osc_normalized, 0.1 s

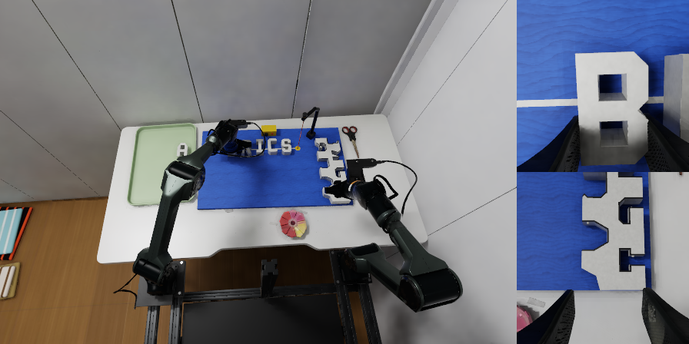R 231 -299 173, 49 -1 -87, -1 -100 1, 50. L 488 82 33, 27 -1 -96, -2 -100 0, 40. Camera -169 14 1057, 47 -3 -88, -6 -100 0

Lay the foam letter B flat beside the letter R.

[-0.006, 0.011, 0.000, 0.012, -0.002, 0.004, 0.01, 0.000, 0.000, 0.000, 0.000, 0.000, 0.000, 0.63]
